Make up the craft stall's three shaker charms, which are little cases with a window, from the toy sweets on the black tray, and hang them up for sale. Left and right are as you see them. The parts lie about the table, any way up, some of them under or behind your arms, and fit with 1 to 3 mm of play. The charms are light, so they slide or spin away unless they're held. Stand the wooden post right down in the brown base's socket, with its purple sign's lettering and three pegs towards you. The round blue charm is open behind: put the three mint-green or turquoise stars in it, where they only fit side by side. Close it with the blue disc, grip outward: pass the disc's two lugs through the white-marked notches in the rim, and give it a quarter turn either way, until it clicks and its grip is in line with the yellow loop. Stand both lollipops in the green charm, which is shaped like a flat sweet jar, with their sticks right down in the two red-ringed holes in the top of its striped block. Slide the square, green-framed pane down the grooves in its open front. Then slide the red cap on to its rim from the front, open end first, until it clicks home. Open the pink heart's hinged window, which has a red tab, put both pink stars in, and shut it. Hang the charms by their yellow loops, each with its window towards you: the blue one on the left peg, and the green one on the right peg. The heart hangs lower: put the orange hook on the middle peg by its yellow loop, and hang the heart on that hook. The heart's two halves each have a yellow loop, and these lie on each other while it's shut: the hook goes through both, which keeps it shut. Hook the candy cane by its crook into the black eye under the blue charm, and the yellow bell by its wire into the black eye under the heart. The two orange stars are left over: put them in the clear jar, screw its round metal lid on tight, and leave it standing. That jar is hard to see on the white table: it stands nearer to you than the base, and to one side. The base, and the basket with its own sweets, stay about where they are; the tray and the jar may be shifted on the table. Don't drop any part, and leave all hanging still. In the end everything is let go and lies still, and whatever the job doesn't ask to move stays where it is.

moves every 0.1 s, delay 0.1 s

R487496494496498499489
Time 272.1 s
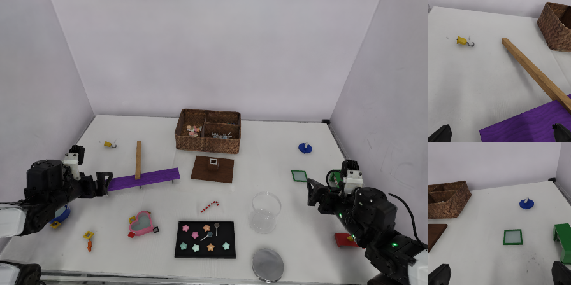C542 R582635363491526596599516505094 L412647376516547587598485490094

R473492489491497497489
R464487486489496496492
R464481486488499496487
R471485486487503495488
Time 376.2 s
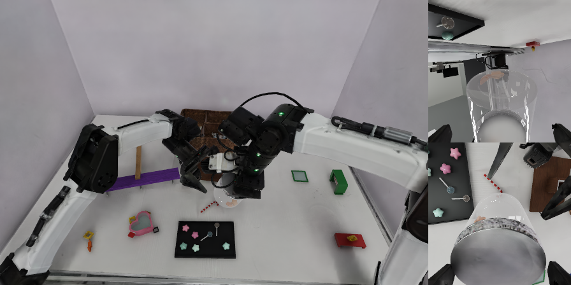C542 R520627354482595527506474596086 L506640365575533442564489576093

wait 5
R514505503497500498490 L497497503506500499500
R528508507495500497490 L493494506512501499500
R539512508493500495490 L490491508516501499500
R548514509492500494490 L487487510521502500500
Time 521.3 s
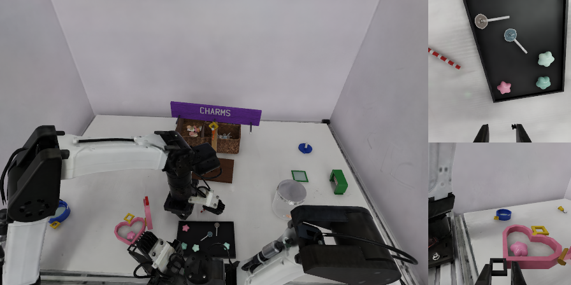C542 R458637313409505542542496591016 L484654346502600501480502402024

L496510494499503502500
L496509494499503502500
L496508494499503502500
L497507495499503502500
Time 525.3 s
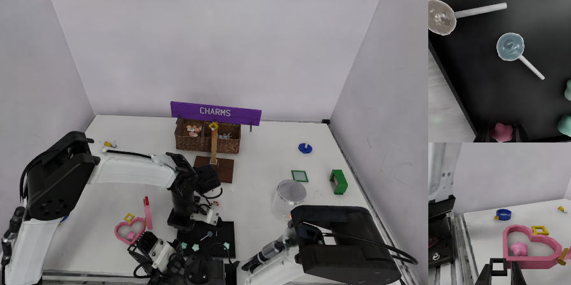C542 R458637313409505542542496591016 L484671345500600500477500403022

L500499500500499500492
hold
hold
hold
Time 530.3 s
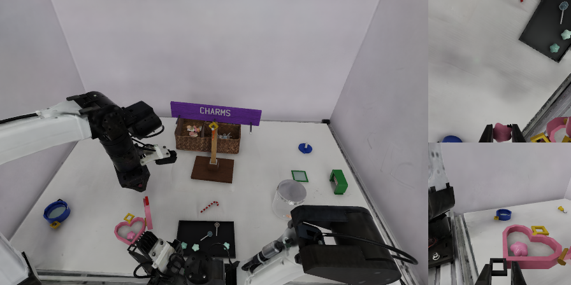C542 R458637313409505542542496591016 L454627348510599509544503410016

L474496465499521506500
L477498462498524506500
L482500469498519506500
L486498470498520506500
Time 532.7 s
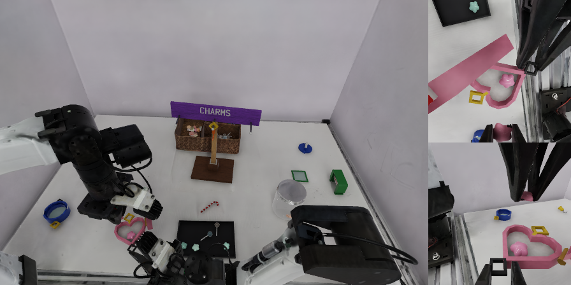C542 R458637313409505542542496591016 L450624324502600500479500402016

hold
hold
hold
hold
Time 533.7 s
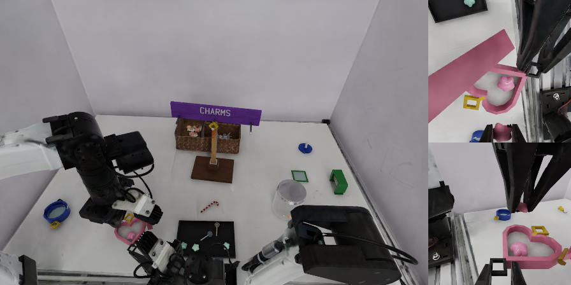C542 R458637313409505542542496591016 L450629324499600499479499402016

L501517501
L500515501
L500515500
L499515500
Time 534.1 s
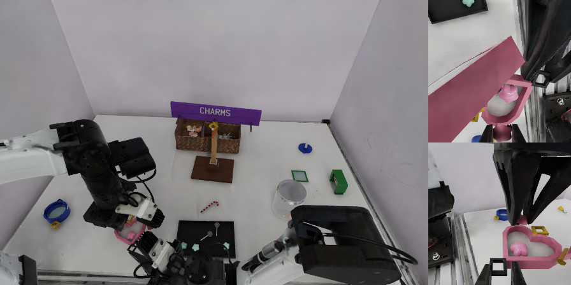C542 R458637313409505542542496591016 L450632324500600499479499402016

L499514500
L499511500
L499508500
L498506500
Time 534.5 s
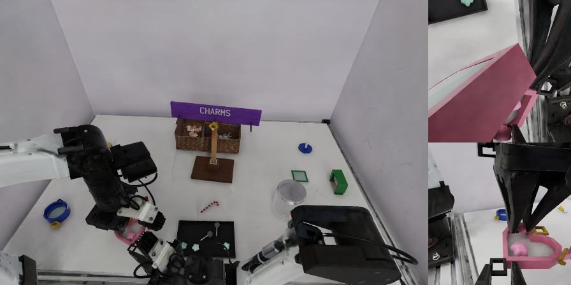C542 R458637313409505542542496591016 L450635324500600499479499402016

L498506499
L497505499
L497505499
L497504499
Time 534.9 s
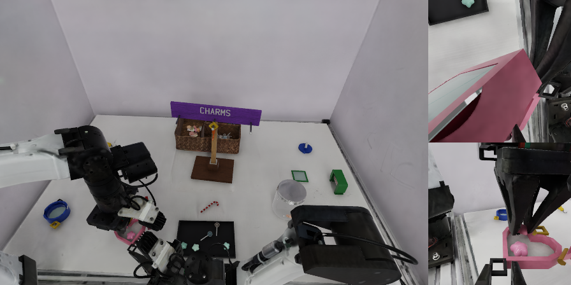C542 R458637313409505542542496591016 L450636324500600499479499402016

hold
hold
hold
hold
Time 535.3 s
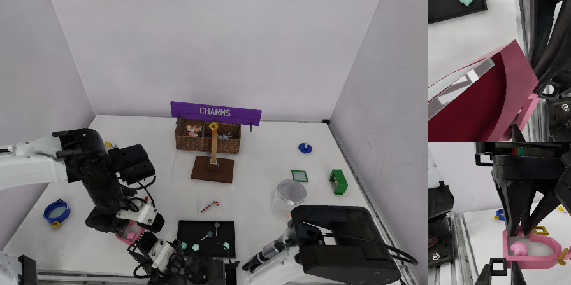C542 R458637313409505542542496591016 L450636324501600500479500402016

hold
L500501499500500501514
L500500499
hold
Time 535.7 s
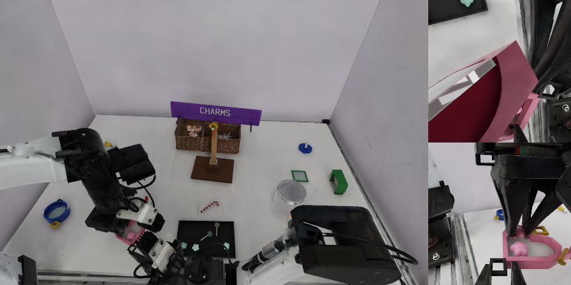C542 R458637313409505542542496591016 L450636324501600500479500402029

L499500500500499501490
L500500500500499500490
L500500500500500500493
hold
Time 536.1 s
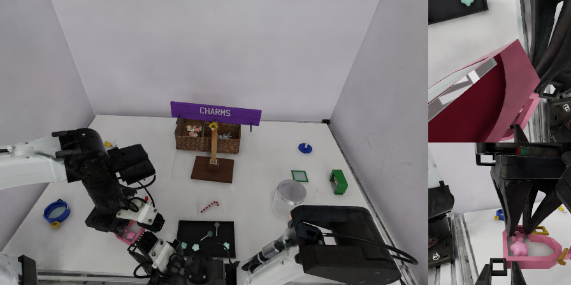C542 R458637313409505542542496591016 L450636324501600500479501402020

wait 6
L499490501500499500500
L498479501
L489475502501498499500
L479474503501497498500
L464485502501496498500
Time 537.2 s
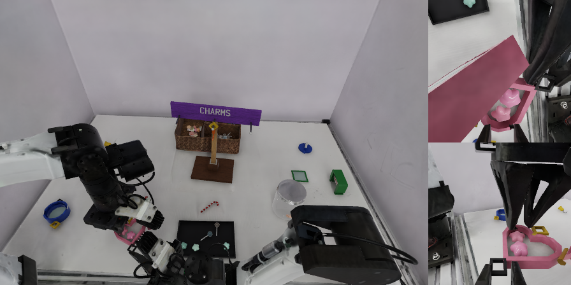C542 R458637313409505542542496591016 L449633325502600501480501402020

L455493502501496498500
L452503499500497499500
L451508498499497499500
L454508500499496497500
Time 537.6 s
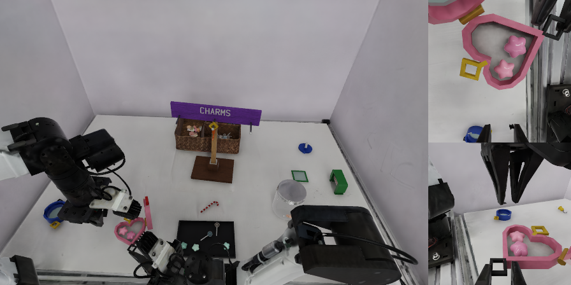C542 R458637313409505542542496591016 L437630326505600505488505401020

L456507500499495495500
L464501501499493491500
L472497501499491488500
L494489500499489485500
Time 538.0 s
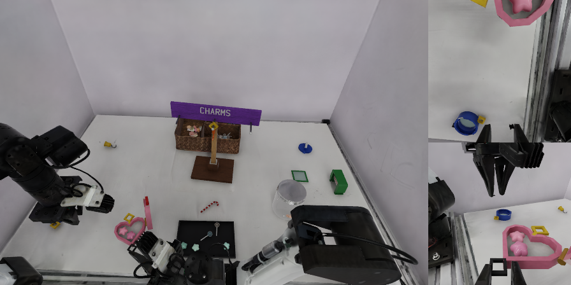C542 R458637313409505542542496591016 L422631329510599509501508400020

L513484498498489483500
L533479497497491483508
L543474499497489483508
L547470502498488484506
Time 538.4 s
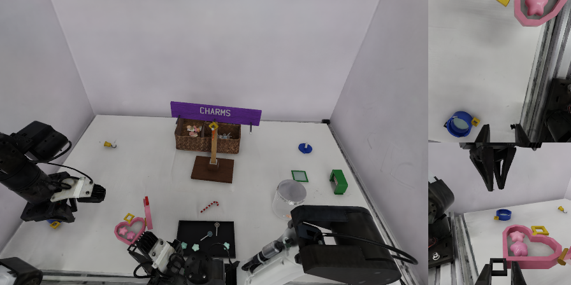C542 R458637313409505542542496591016 L424627328521597510513507401027

L549470503497487486506
L549472506497486487505
L551472507498486488500
L552472507499487489500
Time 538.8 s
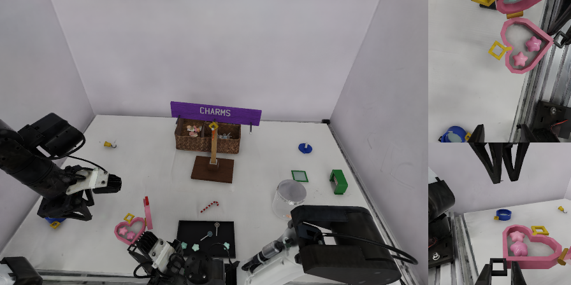C542 R458637313409505542542496591016 L435622328528596510520504402032

L551473507500488490500
L548475509500489492500
L536480510501490493500
L532481510501491494500
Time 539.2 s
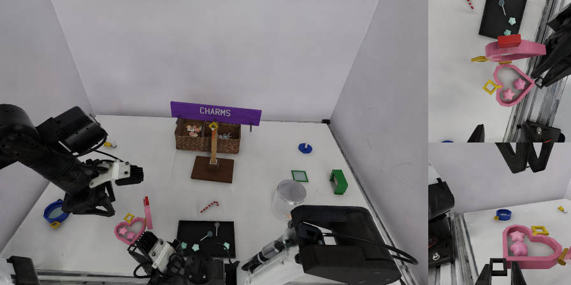C542 R458637313409505542542496591016 L450616327533594510526501403032

L528483509501492494500
L528482508502494494500
L526484508502495494500
L523485507502496495500
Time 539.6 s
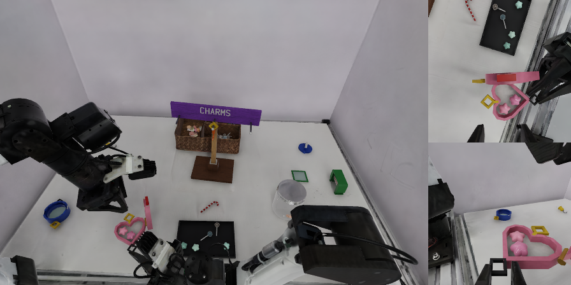C542 R458637313409505542542496591016 L456614328534594511530500405032

L521485507502496495500
L520486507502496495500
L519487507502497495500
L519487507502497495500
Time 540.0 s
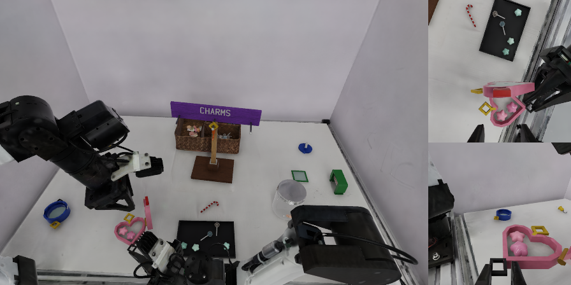C542 R458637313409505542542496591016 L459613328534593511532500405032

L519486507502497495500
L516487507502498495500
L513488507502498495500
L511490507502498496500
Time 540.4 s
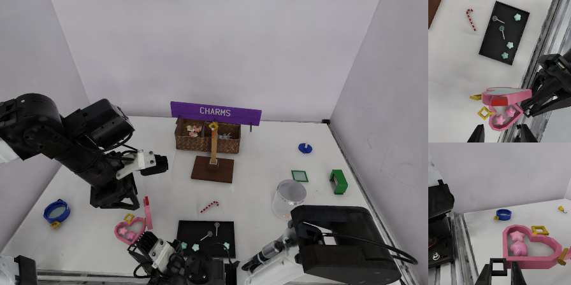C542 R458637313409505542542496591016 L461612328535593512533500405032

L511490506502498496500
L511490506502498496500
L510490506502499496500
L509491505502499496500
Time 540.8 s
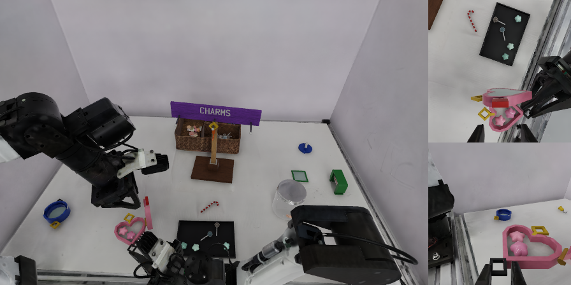C542 R458637313409505542542496591016 L462611329535593512533500406032

L506495504502499497500
L503498502
hold
hold
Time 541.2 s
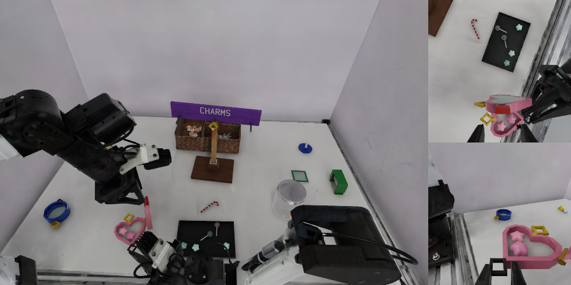C542 R458637313409505542542496591016 L464609330538591514535500406032

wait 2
L500503499
L501505500
L501508500499500501500
L501510500
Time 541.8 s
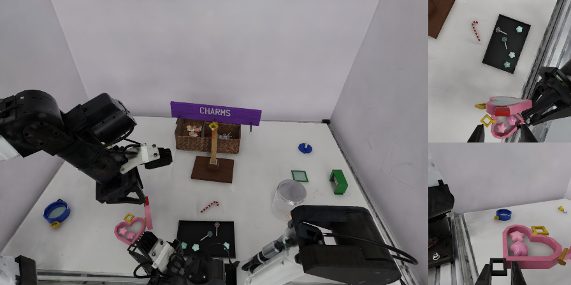C542 R458637313409505542542496591016 L465609330539591515534501406032

L500513500
L501516499498500503500
L500519499498500503500
L500520499498500503500
